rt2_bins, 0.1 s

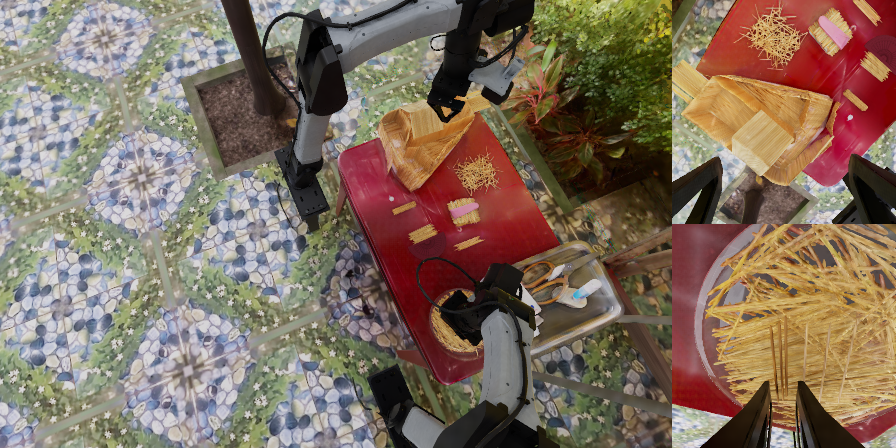R 195 -161 34, -9 -3 -100, 34 -94 0, 20. L 340 254 251, 15 -19 -97, -77 -64 1, 88. Camera -49 -45 876, 10 23 -97, 92 -39 0

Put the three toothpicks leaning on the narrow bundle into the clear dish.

0 128 128 134 128 128 128 202 128 128 128 128 128 128 25
